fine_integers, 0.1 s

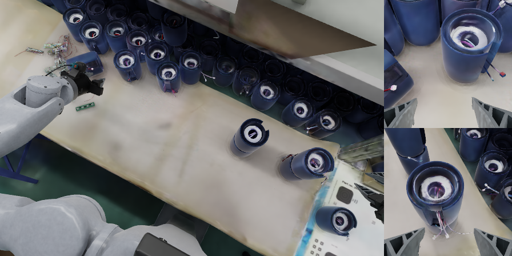R 390 -355 306, 26 56 -79, 91 -42 0, 40. L 357 488 153, 64 5 -77, 5 -100 -3, 46. Camera 153 19 1008, 22 11 -97, 45 -89 0
38981,-35481,30550,-22601,-14421,-7749,4022,35739,48795,15272,-29150,-603,-10481,4589

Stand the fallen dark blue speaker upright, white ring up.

38983,-35466,30543,-22602,-14398,-7762,4042,34429,55198,13165,-28395,-3239,-10460,4654
